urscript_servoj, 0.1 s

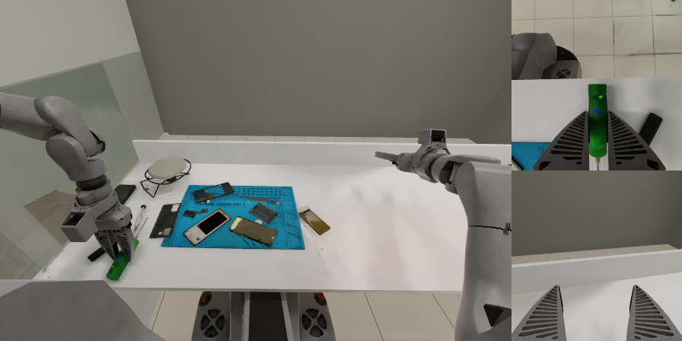R joints -79 -12 25 -118 5 -63 12, 402 -486 176, 89 -19 -43, -21 -98 0, 119. L joints -34 65 149 -91 44 -63 -26, 101 411 30, -16 -1 -99, 3 100 -1, 31. Base. Camera -235 26 581, 81 0 -59, 0 -100 0
servoj([-1.3823, -0.2181, 0.4322, -2.0656, 0.0943, -1.0935, 0.2087]) # right
rq_move(2) # right
servoj([-0.5979, 1.1313, 2.6062, -1.5838, 0.7763, -1.1078, -0.4600]) # left
rq_move(188) # left
set_base([0.000, 0.000, 0.0000])

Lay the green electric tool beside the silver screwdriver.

servoj([-0.5966, 1.1256, 2.6062, -1.5838, 0.7809, -1.1002, -0.4528]) # left
rq_move(198) # left
set_base([0.000, 0.000, -0.0002])
